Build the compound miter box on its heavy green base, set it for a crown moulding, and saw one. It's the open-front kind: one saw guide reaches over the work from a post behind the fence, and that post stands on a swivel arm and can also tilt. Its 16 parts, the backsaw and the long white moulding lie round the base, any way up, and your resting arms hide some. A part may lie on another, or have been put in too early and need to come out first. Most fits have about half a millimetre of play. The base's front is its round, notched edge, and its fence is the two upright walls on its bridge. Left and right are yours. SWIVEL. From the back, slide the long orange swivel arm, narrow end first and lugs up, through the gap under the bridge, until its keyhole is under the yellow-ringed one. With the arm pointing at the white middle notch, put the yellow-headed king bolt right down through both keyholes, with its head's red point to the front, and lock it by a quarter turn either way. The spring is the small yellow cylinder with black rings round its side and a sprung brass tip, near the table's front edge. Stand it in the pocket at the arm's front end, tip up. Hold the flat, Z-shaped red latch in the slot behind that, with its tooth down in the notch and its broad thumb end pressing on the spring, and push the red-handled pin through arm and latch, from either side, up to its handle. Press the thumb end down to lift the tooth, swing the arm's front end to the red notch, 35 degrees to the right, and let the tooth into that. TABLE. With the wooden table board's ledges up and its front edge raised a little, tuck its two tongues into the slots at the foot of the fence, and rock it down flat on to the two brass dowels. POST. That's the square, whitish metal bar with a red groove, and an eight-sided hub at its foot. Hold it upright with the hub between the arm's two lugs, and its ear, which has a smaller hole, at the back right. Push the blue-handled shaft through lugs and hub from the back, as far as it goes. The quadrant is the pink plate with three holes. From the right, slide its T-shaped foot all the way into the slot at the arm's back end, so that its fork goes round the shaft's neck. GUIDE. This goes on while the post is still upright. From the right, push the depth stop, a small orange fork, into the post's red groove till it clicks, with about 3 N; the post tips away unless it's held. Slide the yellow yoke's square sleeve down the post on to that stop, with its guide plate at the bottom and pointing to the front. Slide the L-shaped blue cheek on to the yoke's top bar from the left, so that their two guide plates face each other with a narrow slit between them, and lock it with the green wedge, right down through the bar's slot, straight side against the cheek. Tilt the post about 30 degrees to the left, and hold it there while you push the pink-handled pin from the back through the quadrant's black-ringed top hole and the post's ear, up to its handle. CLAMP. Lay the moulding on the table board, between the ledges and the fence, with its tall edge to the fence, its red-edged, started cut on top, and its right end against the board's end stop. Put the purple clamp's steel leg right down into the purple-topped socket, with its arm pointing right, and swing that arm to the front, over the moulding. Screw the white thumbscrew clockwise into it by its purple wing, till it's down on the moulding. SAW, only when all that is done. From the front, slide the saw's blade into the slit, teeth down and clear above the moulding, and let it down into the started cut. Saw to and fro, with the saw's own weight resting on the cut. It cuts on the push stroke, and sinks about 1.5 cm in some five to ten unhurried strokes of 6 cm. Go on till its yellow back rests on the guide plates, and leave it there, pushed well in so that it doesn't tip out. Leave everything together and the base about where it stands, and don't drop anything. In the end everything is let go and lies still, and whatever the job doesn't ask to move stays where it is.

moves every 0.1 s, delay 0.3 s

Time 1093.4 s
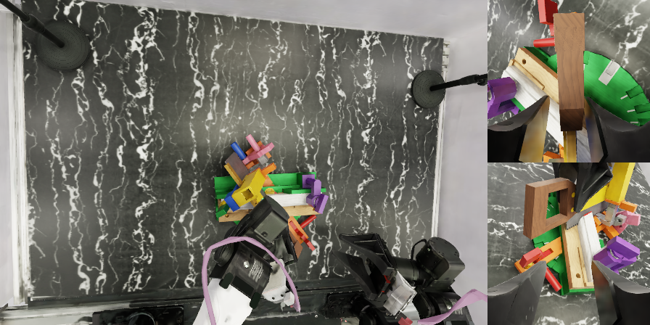C601 R579648188402513518510457590049 L549660193567566466428547449035

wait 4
L498498497500500500512
L497495495500500500512
L495487490500500500509
L495478488
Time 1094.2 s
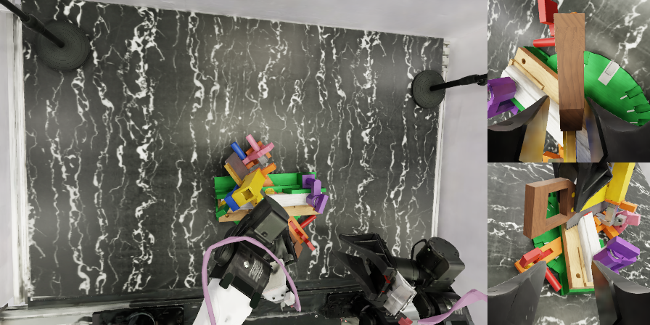C601 R579648188402513518510457590049 L549660193567566466428547449038

L494468483
L492464478
L491464474
L490465474
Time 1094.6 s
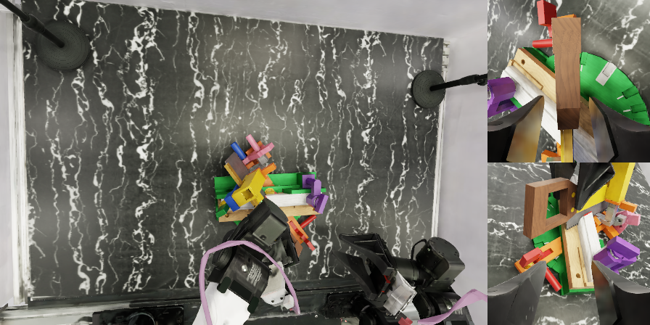C601 R579648188402513518510457590049 L548656191568566467429548449047

L490467476
L491468478
L494476486
L497482492
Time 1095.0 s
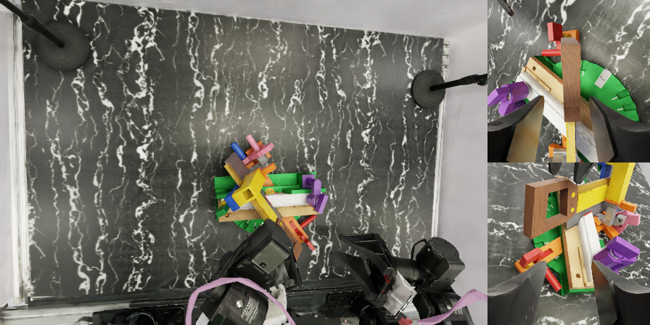C601 R579648188402513518510457590049 L546647184568565466428548449047

L498489497
L500492499
L500491500
L501491501
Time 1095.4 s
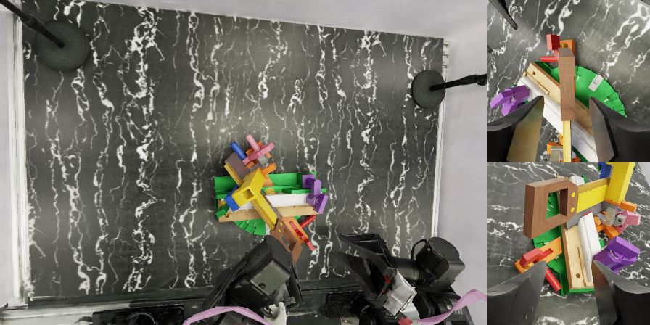C601 R579648188402513518510457590049 L544643181567565465428547448047

L501492501
L500495501
hold
hold
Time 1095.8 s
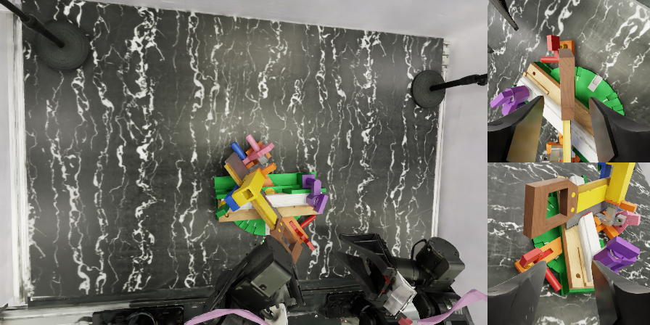C601 R579648188402513518510457590049 L545641181567565465428547449047

hold
hold
hold
hold
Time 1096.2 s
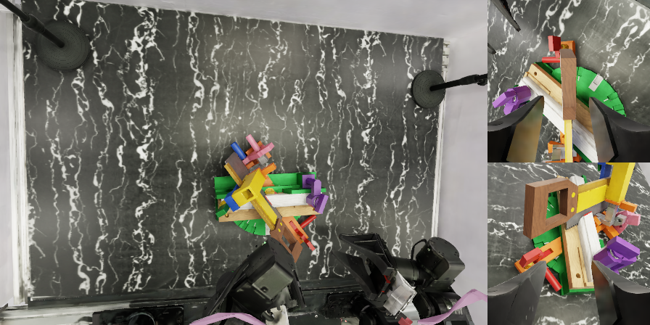C601 R579648188402513518510457590049 L544641181567566466428547449047

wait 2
R501505503496502497500
R502511506492503494500
R504520512487507490460
R505526516482509487460
R506528519481512484463
